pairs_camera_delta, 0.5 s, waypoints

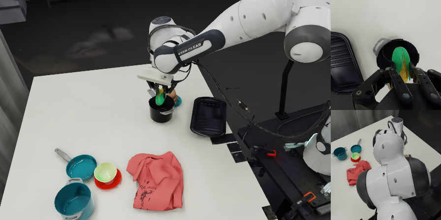R -18 -65 1134, -1 70 71, -93 -27 24, 31. Camera 866, 0 -73 -69

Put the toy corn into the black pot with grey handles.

position x=-2 y=+39 z=+40 rotation rx=+0.5 ry=-1.1 rz=-0.2 grip=-30
